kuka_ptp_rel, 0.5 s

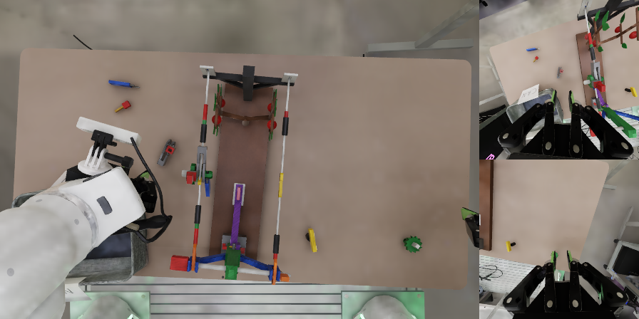R joints 7 -44 -10 -147 -5 112 -12, 363 -435 241, 17 4 -99, 25 -97 1, 31. L joints -34 -25 6 -127 7 118 -10, 442 187 289, 26 -8 -96, -32 -95 -1, 32. Camera 455 -8 852, 2 2 -100, -1 -100 -2

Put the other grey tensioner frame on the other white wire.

R: GRIP(31.2)
L: PTP_REL {A1 0.15, A2 2.71, A3 4.75, A4 -6.04, A5 -0.58, A6 7.36, A7 7.65}
